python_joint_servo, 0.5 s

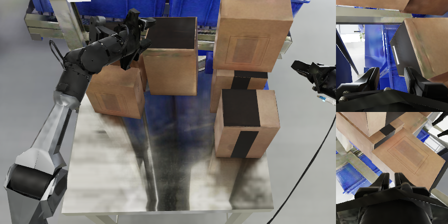R joints -24 87 -78 68 61 -31, 415 -294 302, 76 56 -34, -15 65 74, 9. L joints -17 114 -117 -33 38 -54, 535 70 302, 73 -55 -39, -30 25 -92, 46. Camera -33 -7 881, 50 4 -87, 1 -100 -3
right.servo_j([-0.427, 1.518, -1.365, 1.191, 1.068, -0.535])
right.gripper.move(0.009)
left.servo_j([-0.289, 1.986, -2.035, -0.571, 0.655, -0.938])
left.gripper.move(0.046)

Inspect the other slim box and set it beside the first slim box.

right.servo_j([-0.481, 1.702, -1.427, 1.462, 1.130, -0.730])
right.gripper.move(0.010)
left.servo_j([-0.426, 2.044, -2.105, -0.416, 0.468, -1.100])
left.gripper.move(0.045)
